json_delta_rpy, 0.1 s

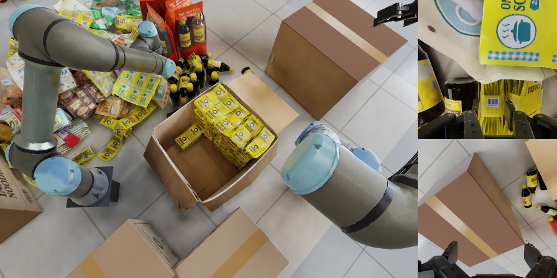R 379 -537 619, 49 2 -87, -2 100 1, 88. L 648 240 85, 8 -3 -100, 32 95 0, 36. Camera -163 5 1120, 36 -1 -93, -3 -100 -1

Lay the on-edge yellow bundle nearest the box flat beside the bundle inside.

{"left": {"position": {"x": 0.0, "y": 0.0, "z": -1.8}, "grip": 0.40}}
